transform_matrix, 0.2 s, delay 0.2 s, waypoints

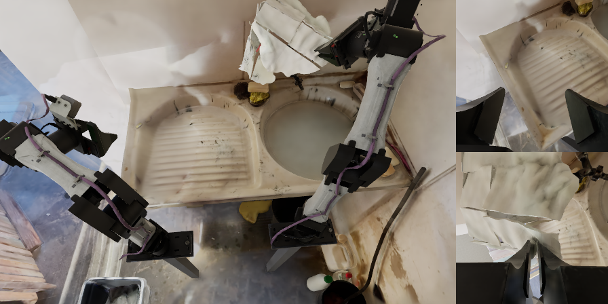R 387 -277 413, 80 30 -51, -32 -51 -80, 9. L 272 346 286, 80 -51 -32, -53 -85 2, 87. Camera -184 13 894, 50 -3 -86, -8 -100 -2
right matrix: 0.502 -0.318 0.804 0.387 -0.806 -0.510 0.301 -0.277 0.315 -0.799 -0.512 0.413; gripper: 0.009
left matrix: 0.282 -0.533 0.797 0.272 -0.159 -0.846 -0.509 0.346 0.946 0.017 -0.324 0.286; gripper: 0.087

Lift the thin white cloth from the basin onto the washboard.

right matrix: 0.519 -0.262 0.814 0.363 -0.724 -0.641 0.255 -0.219 0.455 -0.721 -0.523 0.442; gripper: 0.000
left matrix: 0.269 -0.534 0.802 0.272 -0.151 -0.846 -0.512 0.346 0.951 0.017 -0.308 0.288
